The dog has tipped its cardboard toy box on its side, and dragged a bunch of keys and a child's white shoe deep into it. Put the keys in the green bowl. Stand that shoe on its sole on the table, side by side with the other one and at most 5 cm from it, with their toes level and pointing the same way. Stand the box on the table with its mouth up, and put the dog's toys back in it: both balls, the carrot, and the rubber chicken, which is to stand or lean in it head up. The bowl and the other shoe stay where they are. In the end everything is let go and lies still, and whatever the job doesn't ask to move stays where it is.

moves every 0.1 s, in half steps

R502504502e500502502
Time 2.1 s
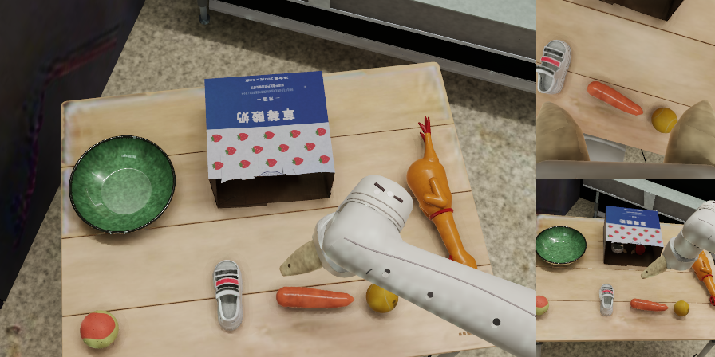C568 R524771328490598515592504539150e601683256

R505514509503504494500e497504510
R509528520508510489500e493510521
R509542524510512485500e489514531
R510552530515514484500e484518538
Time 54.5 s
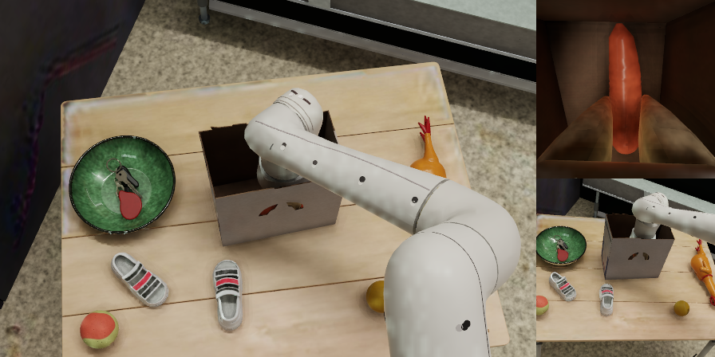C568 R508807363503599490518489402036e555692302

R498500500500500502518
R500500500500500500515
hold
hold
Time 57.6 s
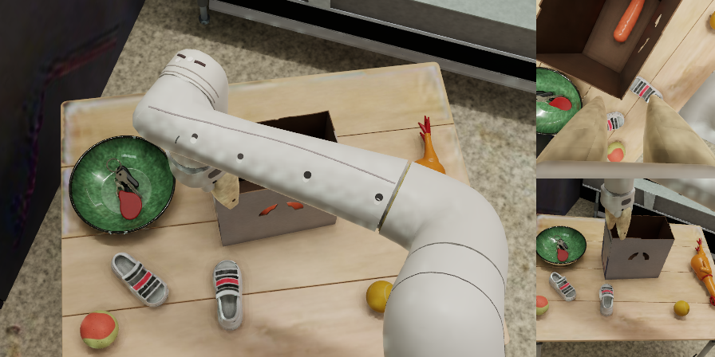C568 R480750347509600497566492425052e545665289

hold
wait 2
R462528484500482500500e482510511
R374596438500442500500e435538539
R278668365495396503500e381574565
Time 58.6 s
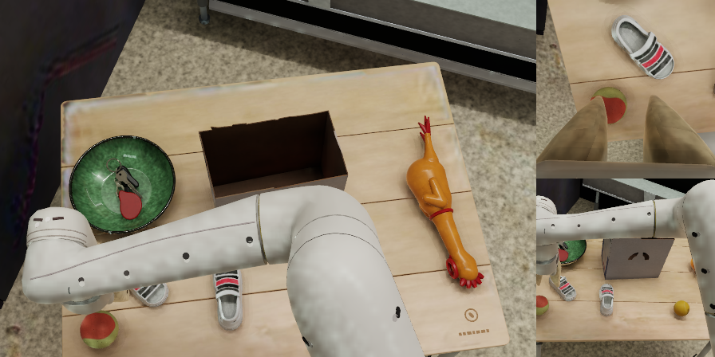C568 R432786313502600502600498502052e518681301

R442540416495466503500e454528509
R475518468499484504500e481512503
R486512476498492502500
hold
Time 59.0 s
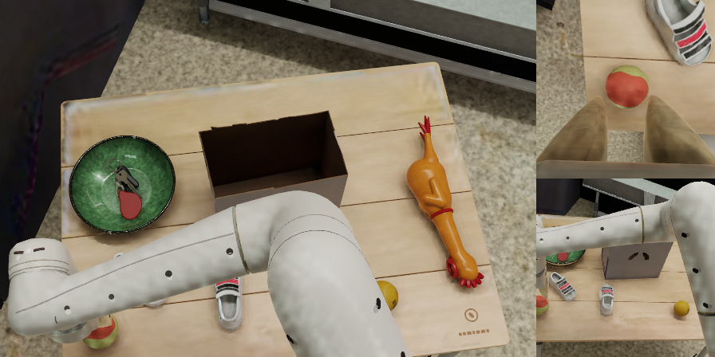C568 R424790302499600500599501517052e513685302

hold
hold
R502512500500500500540
R502524500500500500540
R502530500500500498525
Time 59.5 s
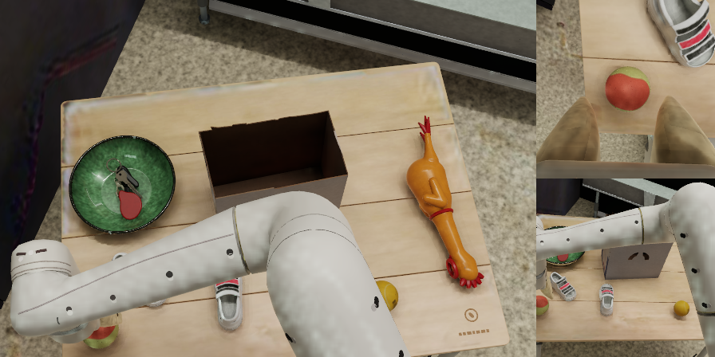C568 R424793303499600500599501517088e512686303

R502530500500500498506
R500528498
R502526498
R500524498
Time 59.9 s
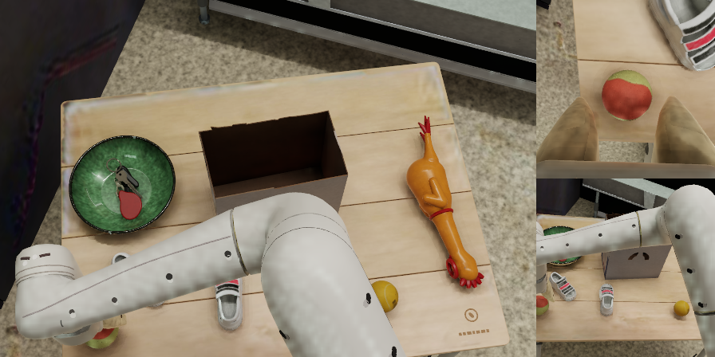C568 R424798303500600501599500517091e511688304

R500522498
R500520498
R502518498
R502516498
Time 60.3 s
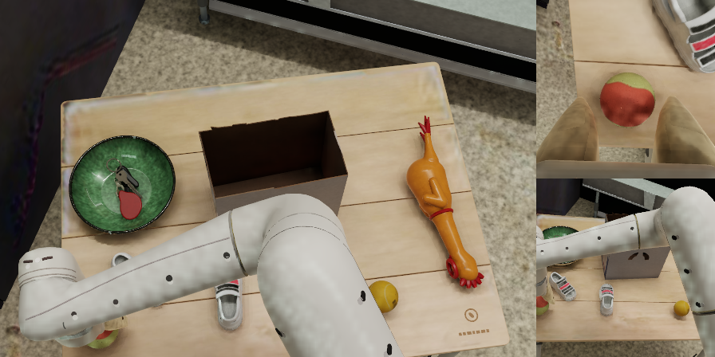C568 R424801303500600500599500517091e510690305

R502516498
R500514498
R500510498
R500510498
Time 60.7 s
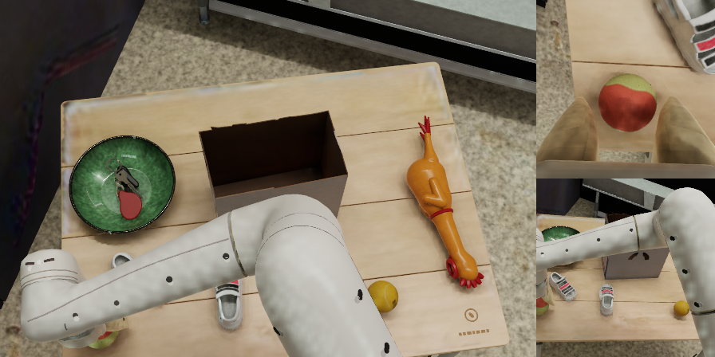C568 R424803303500600500599500517091e510691305

R500512500
R502512498
R502512498
R500508498
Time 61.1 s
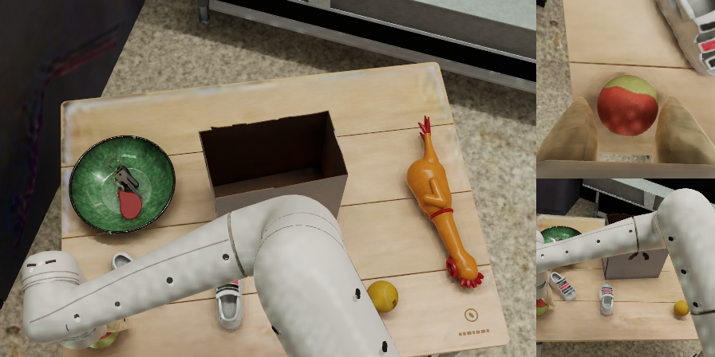C568 R424805303500600500599500517091e509692305

R500506500500500500494
R500502500500500500494
R502502500500500500487
R502502498500500500487
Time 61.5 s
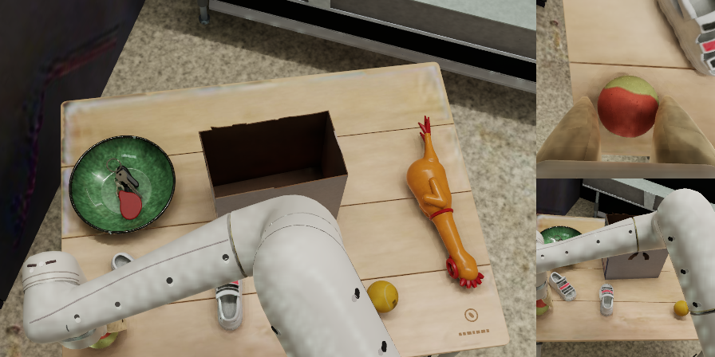C568 R424805303500600501599500517079e509692306

R502502498500500500487
R498502498500500500487
R498502498500500500487
R498502498500500500494
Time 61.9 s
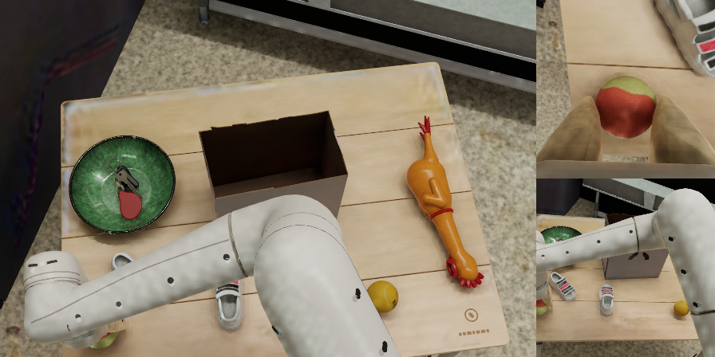C568 R425805303500600501599500517074e510692305

R498502498500500500494
R498492498500500500494
R498482498500500500504
R498484498
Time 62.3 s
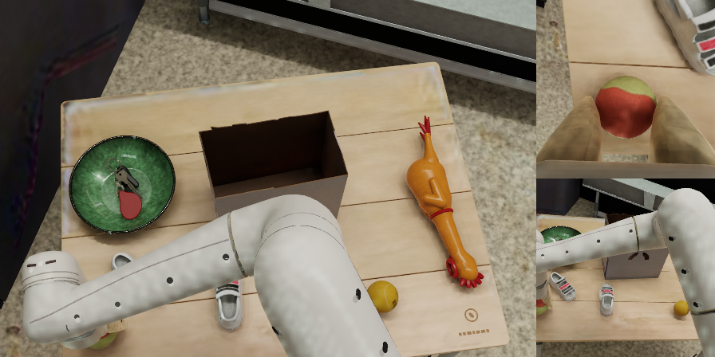C568 R424804303500600501599500517074e510692305

R500490500
R502494500
R502494500
hold
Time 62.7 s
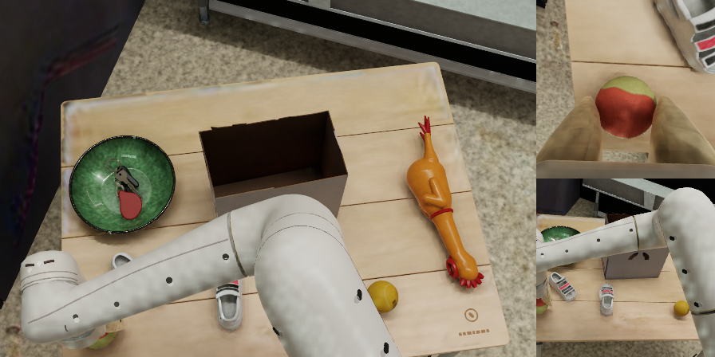C568 R424803302500600501599500517074e510691305

hold
hold
R519468537502504500500e527484496
R572390622506512501500e590444481
R645296702512524504500e659400451
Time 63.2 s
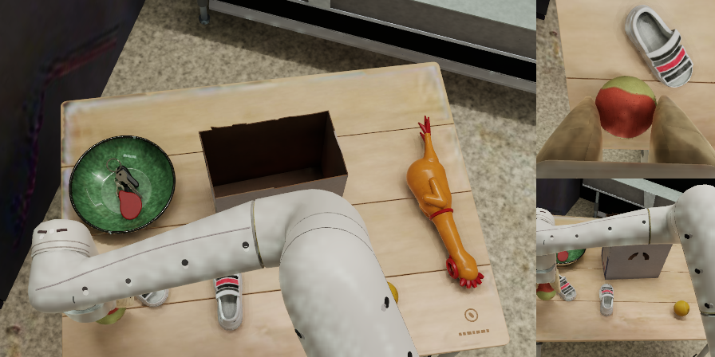C568 R434788317500600502599500513074e520685302

R611354644510520503500e615428461
R644338629510520503500e618426443
R679304614506516503500e629418423
R633352593510518503500e596438438
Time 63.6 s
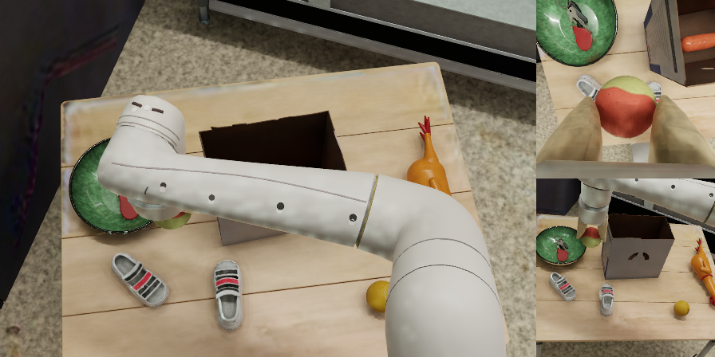C568 R464753343498600509600502501074e545669291

R575426538506510503500e548470463
R533470511e521488483
R521480511
hold
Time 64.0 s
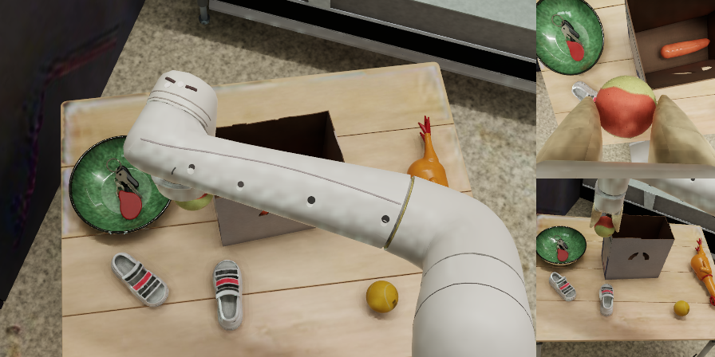C568 R470746346498599510600503498074e551666286

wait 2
R546502533500504500500e521506497
R653502598500516502500e565516488
R752502640502530502500e603522475
R734502609504530501500e591518471
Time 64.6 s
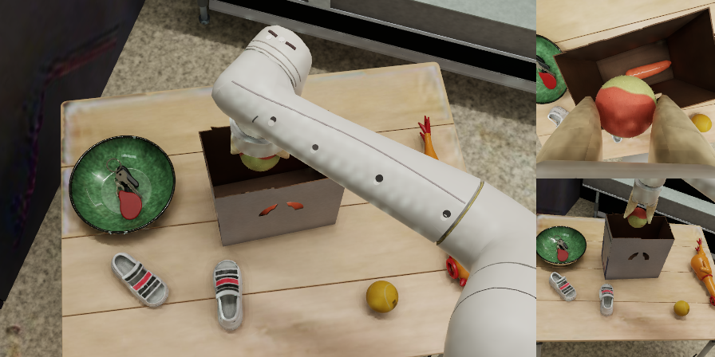C568 R502746364497599511599504487074e562668284

R617502544502516500500e545510485
R527502508
R500500502
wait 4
R500566516e501532522
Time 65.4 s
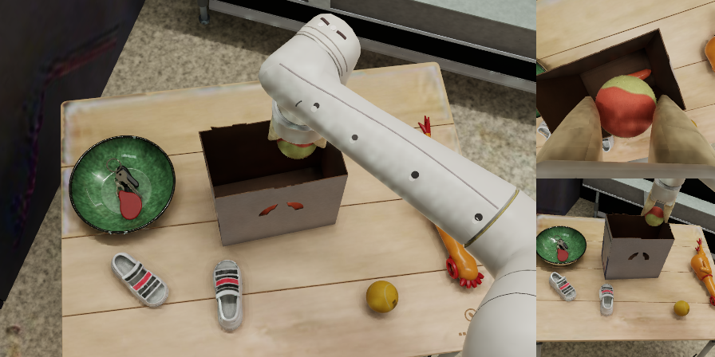C568 R511748369498599512598504483074e567672284

R496710542e503602563
R495828534e503662587
R498720502494500499500e502610555
R502638488e502570529
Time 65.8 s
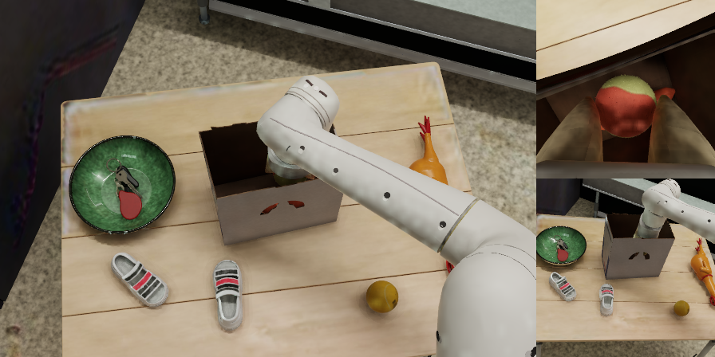C568 R510793374498599512599504483074e567692295

R499558504e500532512
R501536492
hold
hold
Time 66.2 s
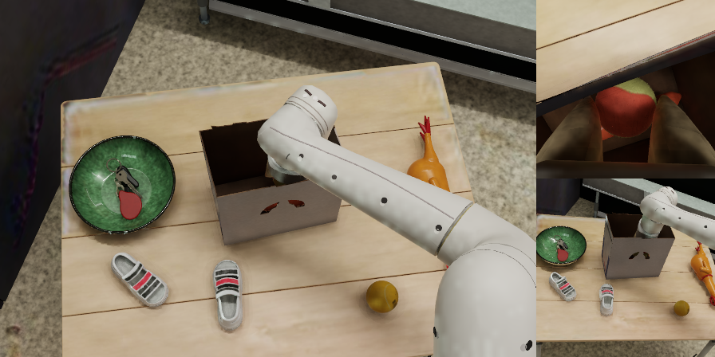C568 R510798374498599512598504483074e567695296

hold
R502500498500500500524
R500500498500500500524
R500500500500500500515
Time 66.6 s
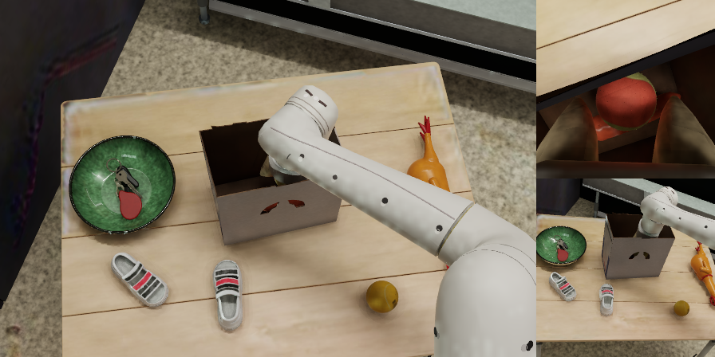C568 R510799374498599512598504483097e567695296

hold
hold
hold
hold
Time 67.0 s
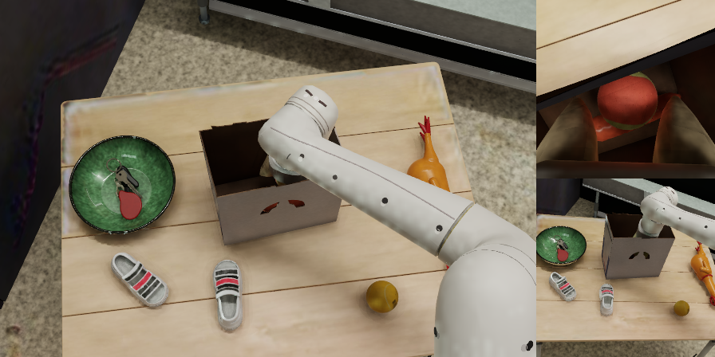C568 R510799374498599512598504483097e567695296

hold
hold
hold
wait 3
R500472498e501484494
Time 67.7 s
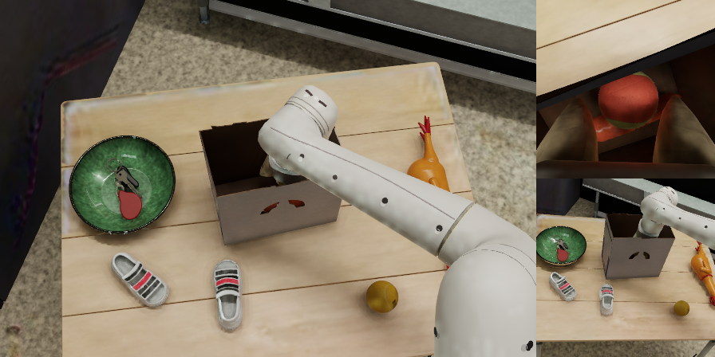C568 R510798374498599512598504483097e567693295

R503402490e504442474
R507322481e506396450
R511282469e509376430
R510298459e507388428
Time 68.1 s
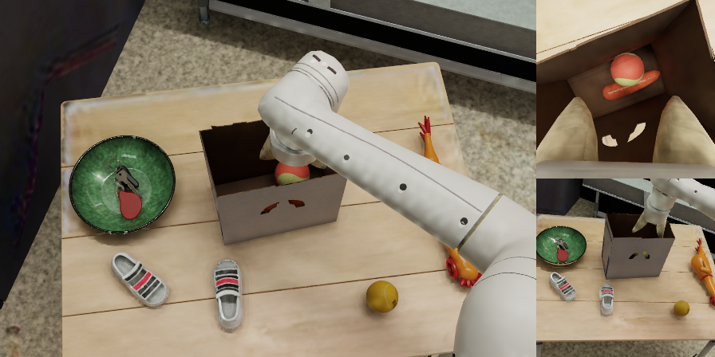C568 R511764368497599511598504483097e568677287

R509364465e506426446
R504442484e504468476
R503490496
hold
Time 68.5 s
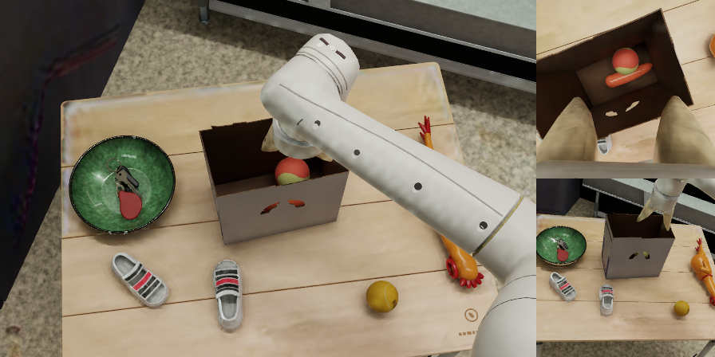C568 R511752365498599512598505483097e570668280

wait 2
R513502482500492498500e515494484
R539500445505476495500e547478446
R559496418511464494500e568464413
R555494430509472493500e557468420
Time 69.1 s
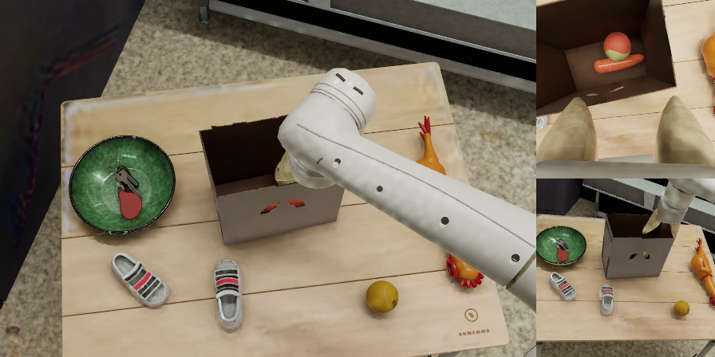C568 R519752353499599515600501502097e577665271

R529494466505490495500e526484461
R505496495
hold
hold
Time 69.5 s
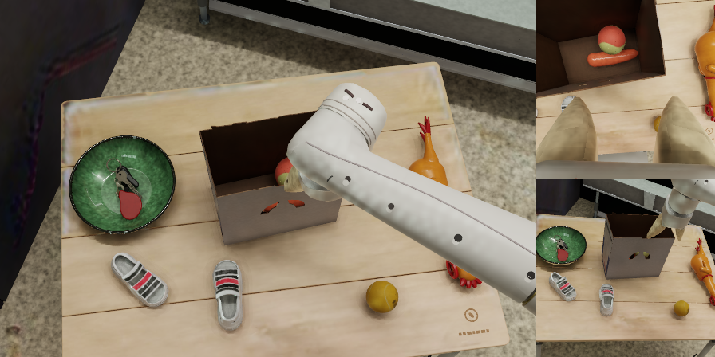C568 R521752351500599517600500505097e580664267

hold
R522526487498498500500e515508492
R575590449490494497500e548524475
R629658396483490495500e584544454
R648686353478488497500e601554434
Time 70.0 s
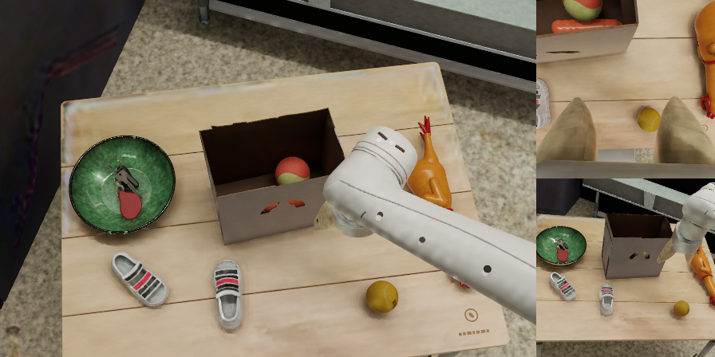C568 R537774336501600509599498512097e590669261

R625666343478488501500e594552429
R576608384485492504500e563538447
R530542450493498503500e528518474
R505506491
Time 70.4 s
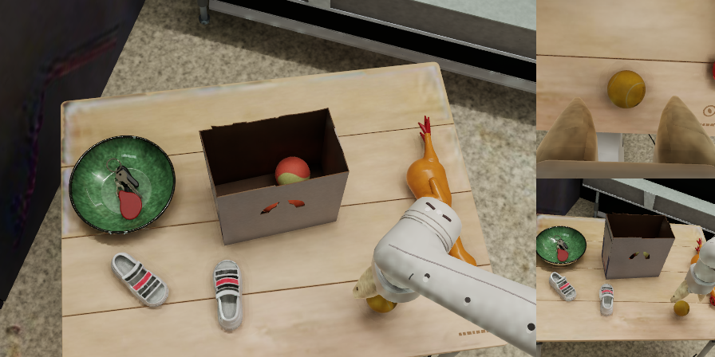C568 R551792318500600500599500516097e601675252

hold
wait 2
R500512500500500500494
R500522500500500500494
R500528500500500500489
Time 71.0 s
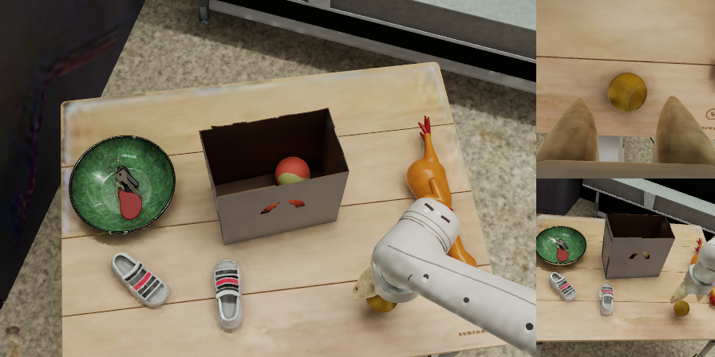C568 R550794318499600500599501517091e602677253

R500530498500500500492
R500528498
R500526498
R500522498
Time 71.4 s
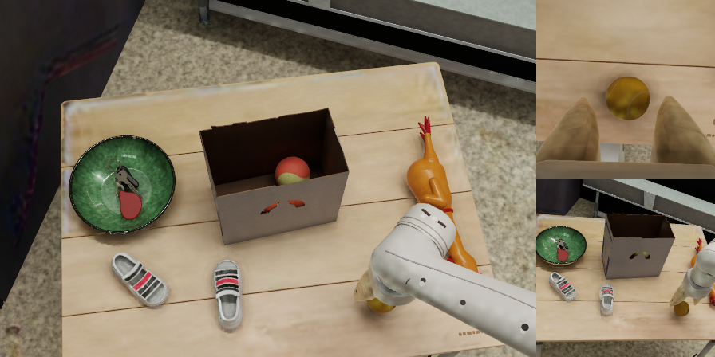C568 R550799318499600501599501517085e602679255

R502520498
R502518498
R500518498
R500516498
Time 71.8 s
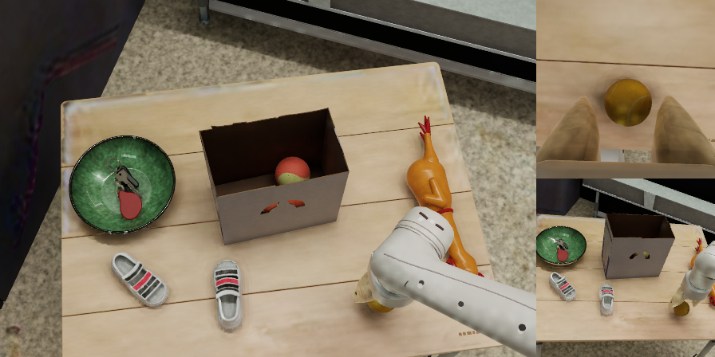C568 R550802318499600501599501517085e603681256

R500516498
R502514500
R502512500
R500512500
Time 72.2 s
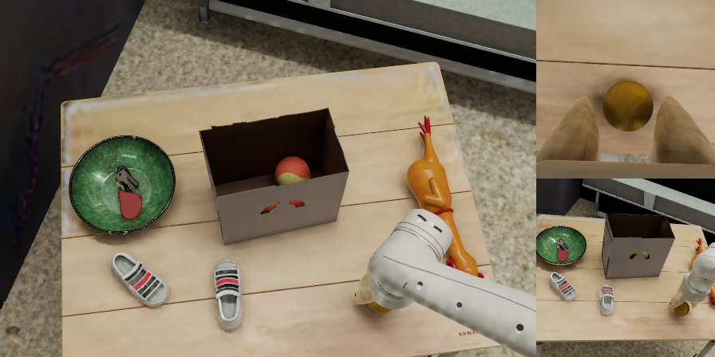C568 R550805318499600500599501517085e603682257

R500512500
R500512498
R502508498
R502506498500500498494
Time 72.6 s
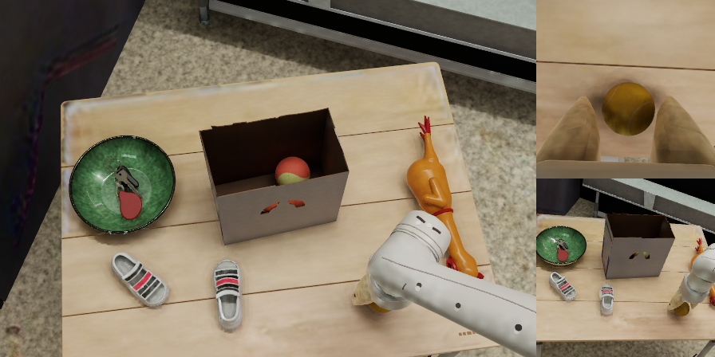C568 R550806318499600501599501516084e603683258

R502504500500500498494
R500502500500500500487
R500502500500500500487
R502502498500500500487
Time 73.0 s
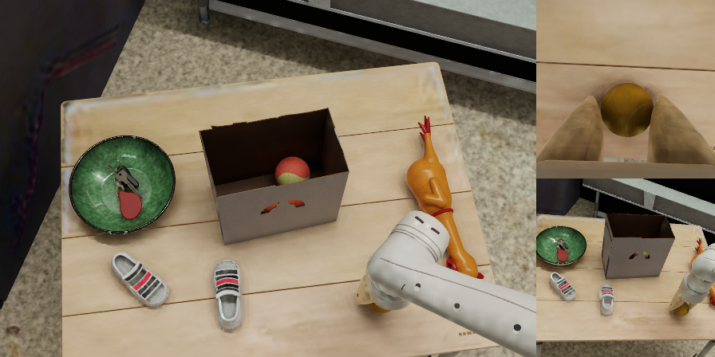C568 R550806318500600501599500517067e603683258

R502502498500500500487
R500500500500500500487
R500500500500500500487
R500500498500500500494
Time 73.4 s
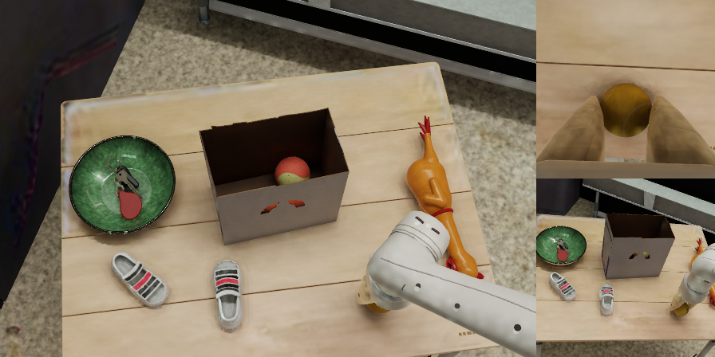C568 R550806318500600501599500517064e603683258

R500500500500500500494
R500490500498500500494
R500480500498500500504
R500484502
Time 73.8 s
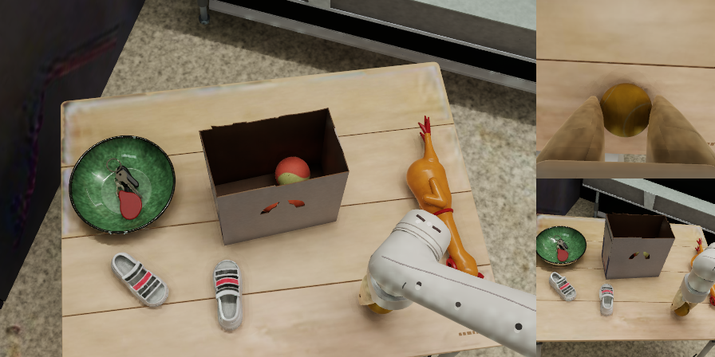C568 R551805317500600500599500517064e602683258

R499492504
R498496502
R498496502
R498496502
R498496502
R500496502
hold
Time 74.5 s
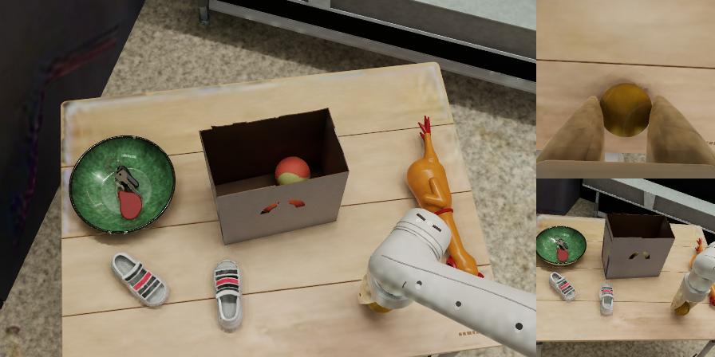C568 R551804318500600500599500517064e602682258

hold
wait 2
R484470528502504498500e484486510
R440392588509512497500e447454532
R374302639516518498500e403420552
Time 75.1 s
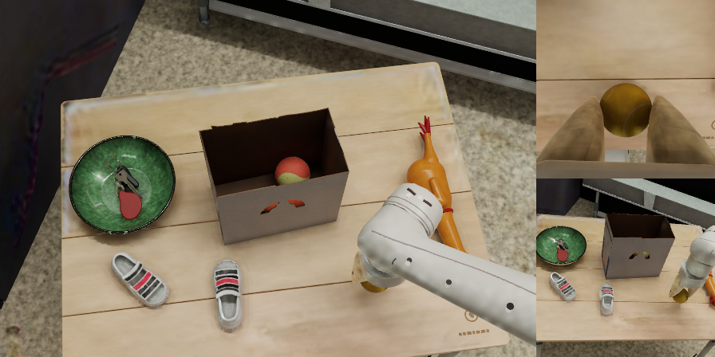C568 R544790329501600503600498509064e596677261

R321244641520520503500e377404552
R375338578512508504500e421442530
R384360545509504505500e434454518
R407380526505508505500e446462512
